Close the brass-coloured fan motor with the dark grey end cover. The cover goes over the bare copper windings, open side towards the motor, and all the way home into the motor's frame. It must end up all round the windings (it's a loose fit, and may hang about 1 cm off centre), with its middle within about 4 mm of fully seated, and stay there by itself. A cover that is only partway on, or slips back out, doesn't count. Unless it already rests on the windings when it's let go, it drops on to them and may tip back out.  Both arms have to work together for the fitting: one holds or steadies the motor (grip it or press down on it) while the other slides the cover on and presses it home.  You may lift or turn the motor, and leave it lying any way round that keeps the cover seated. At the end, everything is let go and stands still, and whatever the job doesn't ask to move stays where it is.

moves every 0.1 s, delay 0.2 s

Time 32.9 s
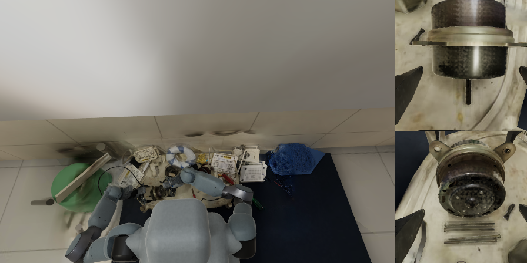C563 R444862314441579483464493593101e566779288 L422869307566574512529489405100e372762224

R505491500 L497489498
R502497501 L498495500
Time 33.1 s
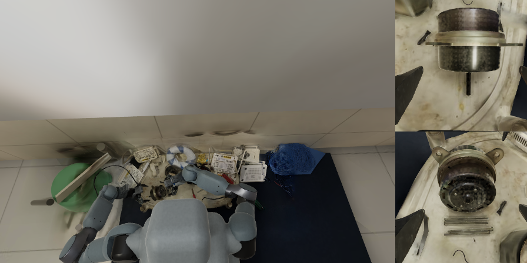C563 R446856315441579484464492593101e569777288 L419863307566574512529490405100e369758222

hold
hold
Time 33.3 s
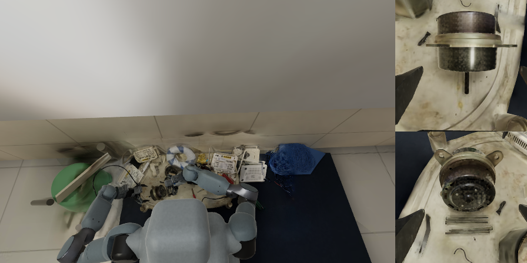C563 R447855315441579484464492593101e570777289 L419862307566574512528490405100e369757222

hold
hold
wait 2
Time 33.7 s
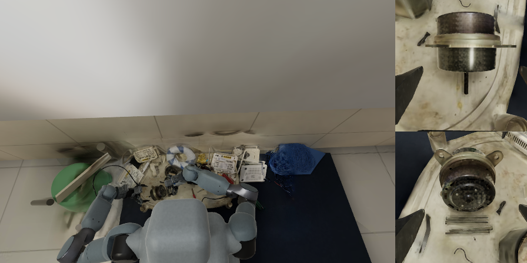C563 R447855315441579484464492593101e570777289 L419861307566574512528489405100e369757222

hold
hold
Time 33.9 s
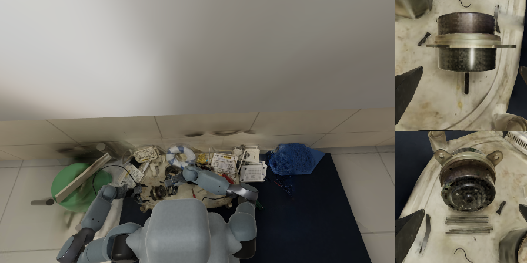C563 R447855315441579484464492593101e570777289 L419861307566574512528489405100e369757222

hold
hold
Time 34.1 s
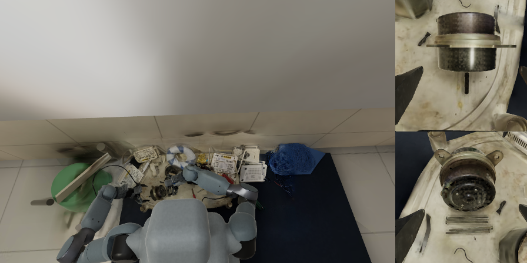C563 R447855315441579484464492593101e570777289 L419861307566574512528489405100e369757222

hold
hold
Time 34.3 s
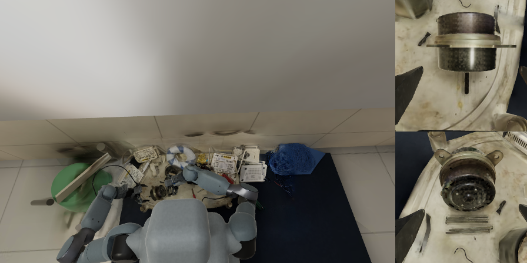C563 R447855315441579484464492593101e570777289 L419861307566574512528489405100e369757222

hold
hold
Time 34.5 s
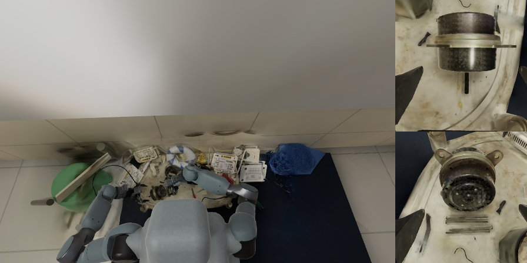C563 R447855315441579484464492593101e570777289 L419861307566574512528489405100e369757222

hold
hold
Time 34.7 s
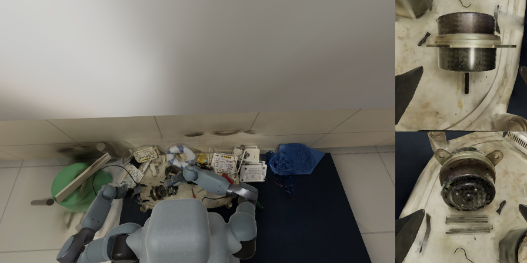C563 R447855315441579484464492593101e571777289 L419861307566574512528489405100e369757222

hold
hold
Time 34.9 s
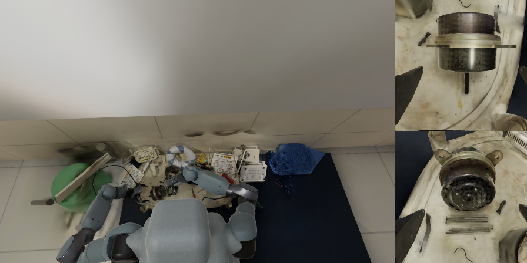C563 R447855315441579484464492593101e571777289 L419861307566574512528489405100e369757222

done
